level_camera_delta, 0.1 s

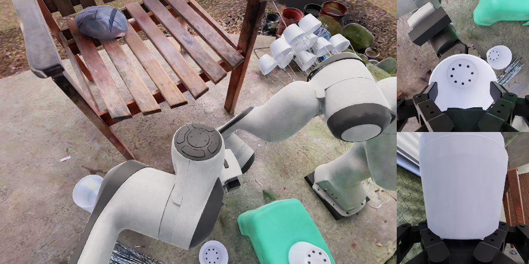R -21 690 101, -51 -49 -70, -82 2 58, 64. L 2 609 132, 0 100 -2, 34 -2 -94, 79. Camera 969, 0 88 48, 100 0 0

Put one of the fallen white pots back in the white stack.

R500500500500500500500 L499494496500500501501
